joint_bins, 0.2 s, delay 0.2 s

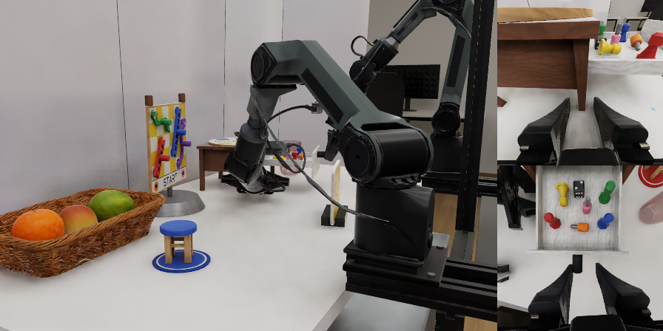R joints 6 83 -32 5 22 -14, 271 -259 96, 33 11 -94, 31 -95 0, 39. L joints -34 149 -87 55 -42 -29, 406 -125 20, 29 -86 -41, -95 -31 -1, 39. Camera -123 877 282, 48 -86 -18, -87 -49 0

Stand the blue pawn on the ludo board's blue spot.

130 118 117 129 138 131 203 133 107 154 117 131 142 102
